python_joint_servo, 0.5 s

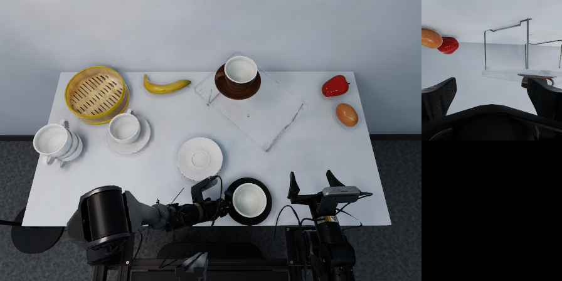R joints 1 1 3 2 19 -5, 180 -291 144, 95 2 -31, -4 100 -4, 100. L joints -73 105 -26 1 -35 -89, 107 -56 20, 21 -72 -66, -19 63 -75, 22. Camera -6 -1 881, 37 0 -93, 0 -100 0
right.servo_j([0.024, 0.016, 0.046, 0.038, 0.329, -0.079])
right.gripper.move(0.100)
left.servo_j([-1.272, 1.832, -0.461, 0.016, -0.618, -1.556])
left.gripper.move(0.022)

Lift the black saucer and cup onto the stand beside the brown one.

left.servo_j([-1.273, 1.828, -0.464, 0.014, -0.614, -1.556])
left.gripper.move(0.000)
